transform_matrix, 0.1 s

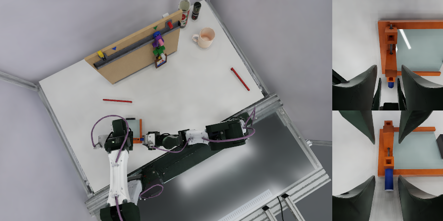R 177 180 33, 45 85 -27, 89 -46 -1, 38. L 213 247 55, 11 24 -97, 89 -46 -1, 41. Camera 166 55 958, 10 -6 -99, -49 -87 1
right matrix: 0.128 0.886 0.446 0.177 0.233 -0.464 0.855 0.180 0.964 -0.005 -0.265 0.033; gripper: 0.038
left matrix: 0.450 0.887 0.108 0.213 0.854 -0.462 0.238 0.247 0.261 -0.015 -0.965 0.055; gripper: 0.041

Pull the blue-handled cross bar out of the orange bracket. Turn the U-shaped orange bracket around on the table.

right matrix: 0.119 0.886 0.449 0.179 0.241 -0.464 0.853 0.180 0.963 0.007 -0.268 0.031; gripper: 0.037
left matrix: 0.453 0.884 0.110 0.215 0.853 -0.466 0.236 0.247 0.260 -0.013 -0.965 0.054
